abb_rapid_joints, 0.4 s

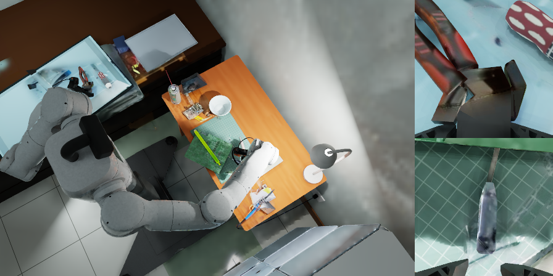R joints -21 -61 1 -51 0 -18 73, 493 -194 38, -13 17 -98, 81 59 0, 21. L joints 154 -99 -140 -122 -43 34 0, 24 516 39, 39 46 -79, 76 -65 0, 28. Camera 193 -372 1393, 15 26 -95, 86 -51 0
T_ROB_R: MoveAbsJ [-20.8,-60.7,0.9,-50.9,0.1,-18.3,72.5], vmax, fine, tool0;
T_ROB_R: g_MoveTo 21.1;
T_ROB_L: MoveAbsJ [153.7,-99.2,-139.8,-122.4,-43.0,33.8,0.3], vmax, fine, tool0;
T_ROB_L: g_MoveTo 28.1;

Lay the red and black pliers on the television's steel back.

T_ROB_R: MoveAbsJ [-19.8,-60.6,-1.5,-51.1,1.9,-18.3,71.5], vmax, fine, tool0;
T_ROB_R: g_MoveTo 21.0;
T_ROB_L: MoveAbsJ [151.9,-98.2,-137.5,-118.5,-41.0,31.3,0.4], vmax, fine, tool0;
T_ROB_L: g_MoveTo 0.0;
